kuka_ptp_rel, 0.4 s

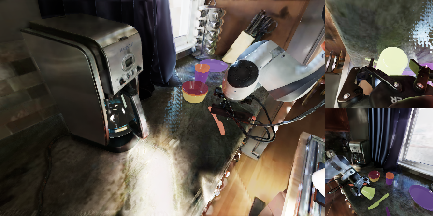R joints -33 1 37 -153 -78 131 146, 414 -108 30, 19 -72 -67, 97 25 0, 88. Camera 258 541 428, 52 -60 -61, -75 -67 1

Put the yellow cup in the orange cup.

PTP_REL {A1 -0.47, A2 -4.98, A3 -0.61, A4 -1.12, A5 5.19, A6 3.62, A7 -6.05}
